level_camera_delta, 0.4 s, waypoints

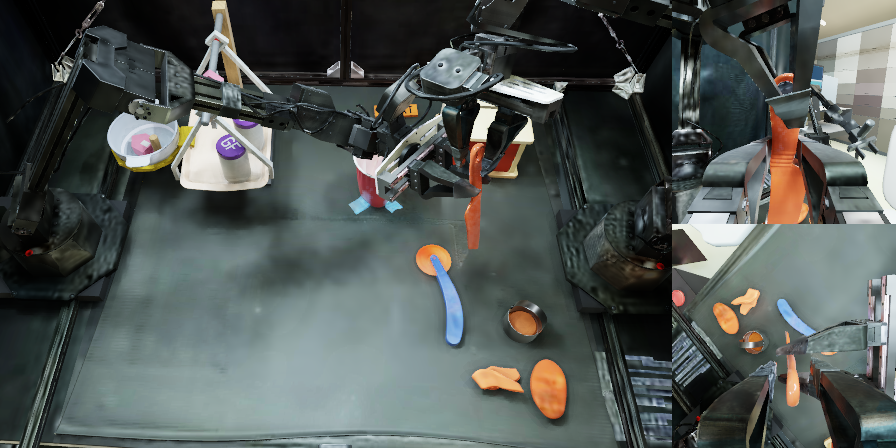R 167 507 398, -10 88 -45, -71 26 66, 25. L 179 544 393, 72 -27 -64, -67 -7 -74, 19. Camera 812, 0 85 52, 100 0 0

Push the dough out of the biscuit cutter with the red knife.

R502500500500500499503 L499499499500500499481
